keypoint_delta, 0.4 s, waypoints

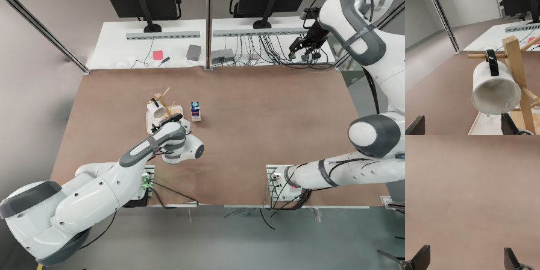R 487 562 623, -5 100 5, 98 4 18, 85. L -264 736 336, -70 39 60, 71 32 62, 86. Camera 1055, -2 95 32, 100 2 0

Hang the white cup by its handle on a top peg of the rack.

L501502500500501499500501500
